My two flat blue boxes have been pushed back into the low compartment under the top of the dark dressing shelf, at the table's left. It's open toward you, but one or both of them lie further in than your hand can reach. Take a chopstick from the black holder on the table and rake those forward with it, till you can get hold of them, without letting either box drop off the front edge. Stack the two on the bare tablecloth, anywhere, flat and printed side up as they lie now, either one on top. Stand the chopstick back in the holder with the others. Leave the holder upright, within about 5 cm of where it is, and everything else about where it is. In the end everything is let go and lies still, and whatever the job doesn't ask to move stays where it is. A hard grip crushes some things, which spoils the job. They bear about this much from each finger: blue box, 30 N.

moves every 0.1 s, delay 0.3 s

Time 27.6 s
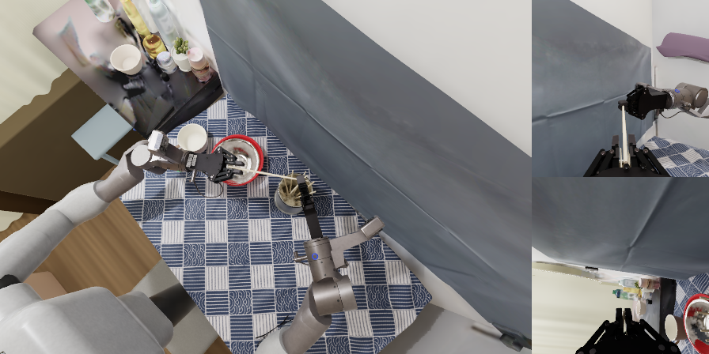C577 R517651285476500597515599504003e492690165 L484655290594472480479500402023e351694264

R501493496501497482498 L446520514500495506511
R502489495501497477498 L442527516499492508500
R502489496501497475498e526481489 L443531516499490510500
R501487495501496474498e529477485 L443533515498489511500
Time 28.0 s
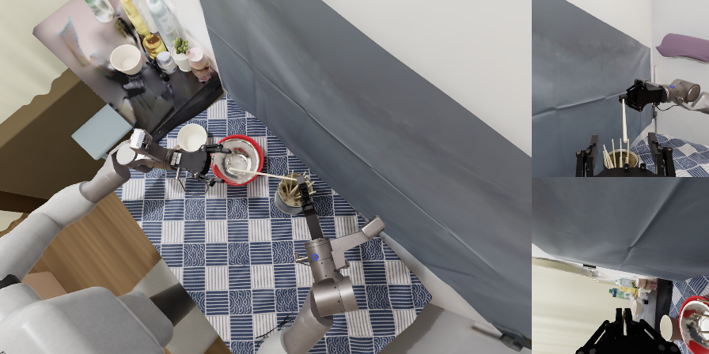C577 R517650284475502597524597504003e494689164 L471658293595473482481499402068e340691261

R502491494500496473498 L443533515498489511500e458479464
R501489495501496474498 L443534515499490511500e466480462
R501488495501496474498e526472484 L442533516498490510500
R501488495501496474498e528466478 L442532517498489510500
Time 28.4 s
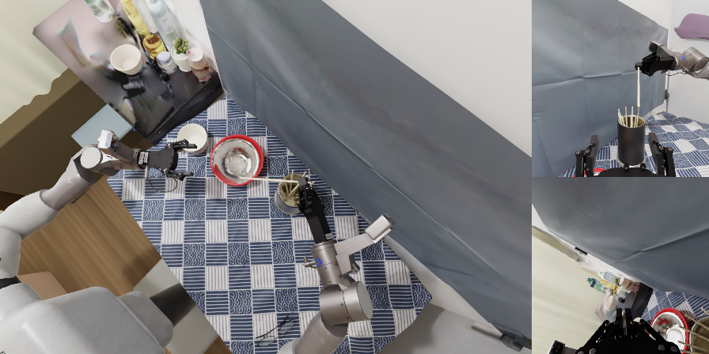C577 R518646282472510595557582508003e503682160 L448670300599486495495496400069e319683250

R504490494500497473498 L442532516498489510500
R503490494501497473498 L442532516499489510500
R502488494502496473498 L441532517498489511500
R501489494501496474498e516468485 L441532517498489511500
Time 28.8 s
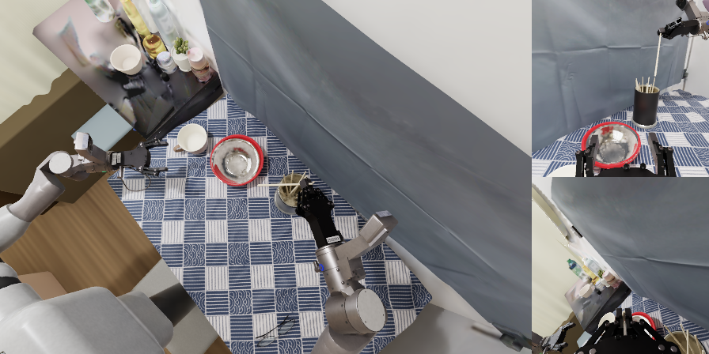C577 R518641280472519594583555513003e512671155 L425683307600500510510495401069e308675236

R502488495501496474498e514468486 L441532517499489510500e497492474
R503490495501497477498 L442532517498489510500e499495478
R502491496501498481498 L442530518498489510500
R500496498500499489498 L444532521499491510500
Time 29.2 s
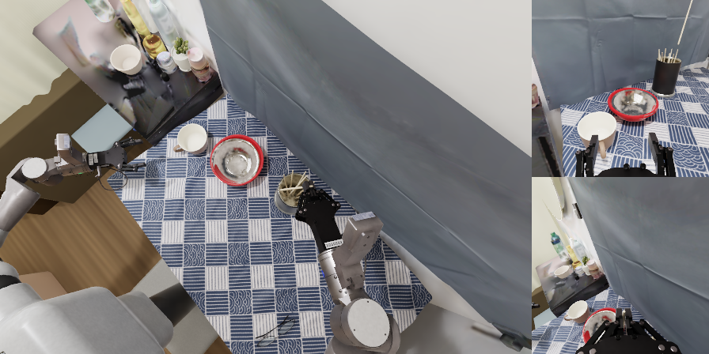C577 R519637278476528593596520519003e518660150 L401696314596516524525496403069e303669225

R499498499500499497498 L445534523499492510500
L452535529498496510500
L457536534497500510500
L466537543497504510500
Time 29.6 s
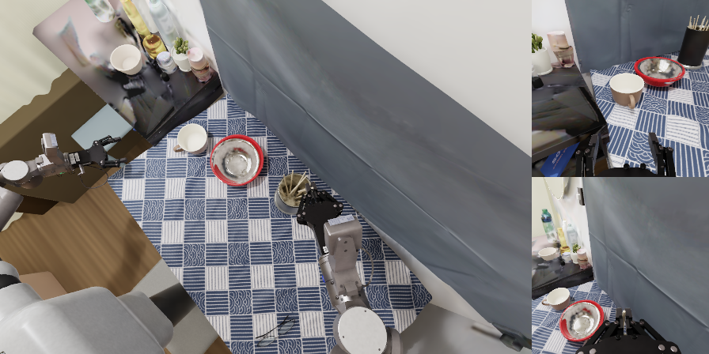C577 R519634277480532593598498522003e521654147 L378709322589529536538498408069e302668222

L472538547497507509500
L486537542498507507500
L497536534499504505500
L509531522
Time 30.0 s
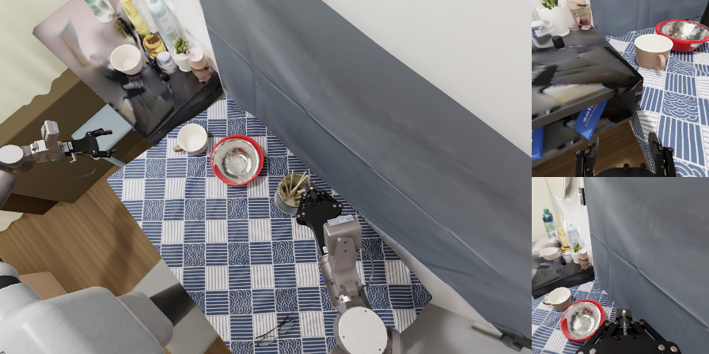C577 R519634276479532592597498522003e521653147 L362725336584543532536499407069e303667236

L514525515
L511512507
L505503503
L501499502
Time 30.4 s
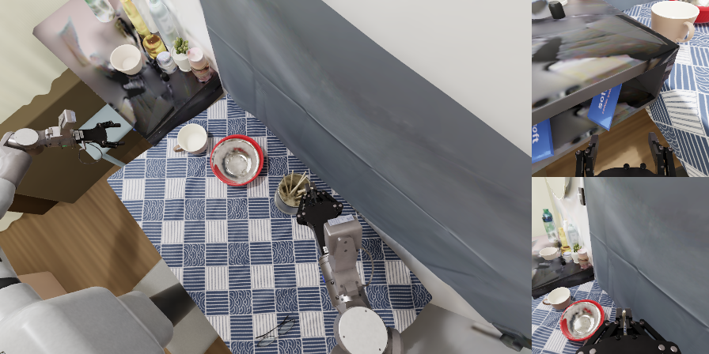C577 R519634276479532592597498522003e521653147 L361740347583549527531500405069e310671255

hold
hold
hold
R500515500 L509501509
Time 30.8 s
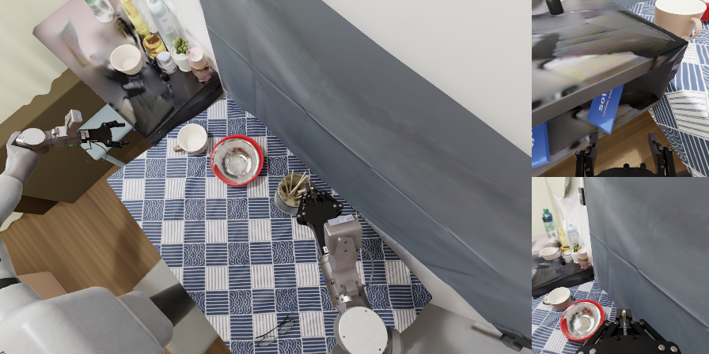C577 R519634276479532592597498522003e521654147 L363742348583549527531500405069e313673257

R500529500 L516502517
R500547500 L521502524
R499555500 L523502527
R499560499 L525502526500501499500
R498560499 L525503524
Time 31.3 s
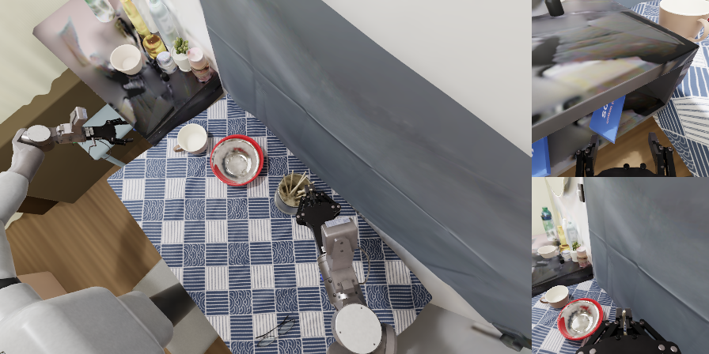C577 R520640277480531593597497522003e520656144 L367743352583549527530500405069e317675261

R499560499 L521504517
R499560498e488521493 L517505509
R499557498e488521495 L513508503
R497551500 L513508502e505500504
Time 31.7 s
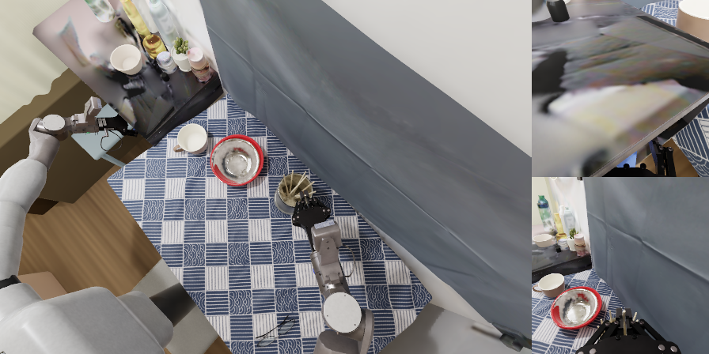C577 R520662277480531593597497522003e517662139 L376744361583549526529500404069e327677270

R498539500 L508505501e501498503
R497529500 L501503499
R498521500 L498500501
R498520500 L498499501
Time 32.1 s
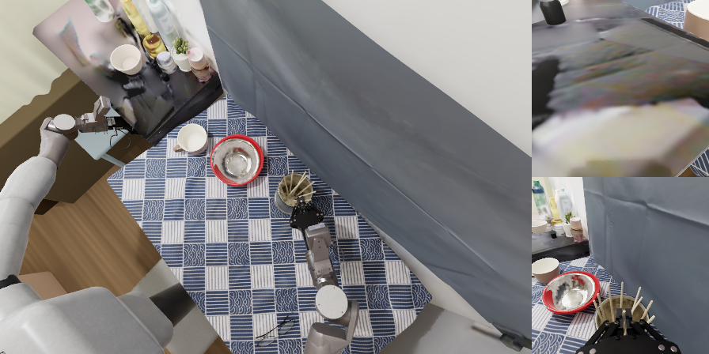C577 R520682277480532593598497522003e513669137 L382747363584548526530500405069e331678272

R498513500
R497506500
R497501500
R498501500
